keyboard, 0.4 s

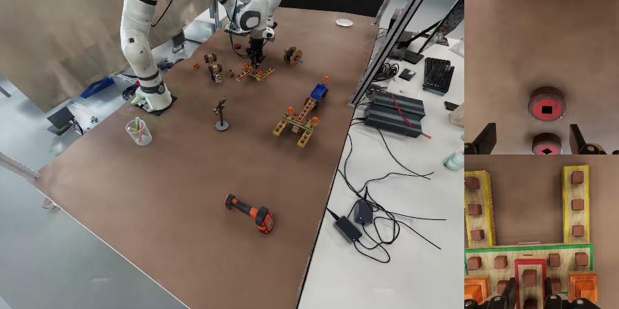R 133 692 1159, -1 100 -1, 72 0 -69, 31. L 138 693 1482, -36 91 22, -49 1 -87, 75. Camera 765, -1 83 56, 100 2 0

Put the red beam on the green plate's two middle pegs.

R> x31 L> s1 x1
